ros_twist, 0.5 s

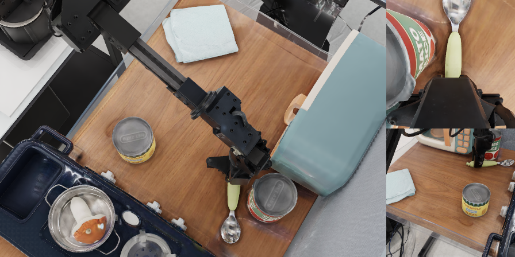R 459 -4 16, 3 -2 -100, -83 -55 -1, 26. Camera 503 -186 796, -18 24 -95, 80 59 0

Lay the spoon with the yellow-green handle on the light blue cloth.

twist: {linear: {x: -0.003, y: -0.003, z: 0.029}, angular: {x: 0.00, y: -0.01, z: 0.00}}
gripper: {position: 0.008}
